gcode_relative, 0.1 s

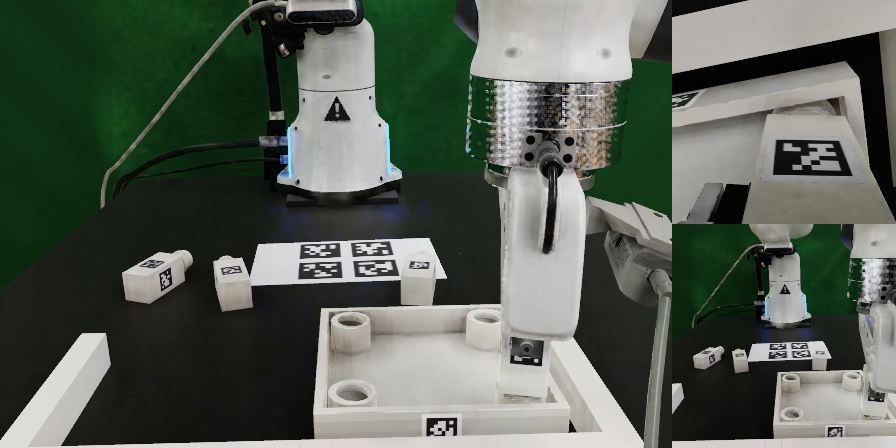R 599 105 83, 1 -3 -100, 97 -25 1, 30. Camera 991 -19 283, -95 1 -31, 2 100 -3

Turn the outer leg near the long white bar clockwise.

G91 G1 X0.0 Y0.0 Z0.0 A0.0 B0.0 C0.0 S25.5
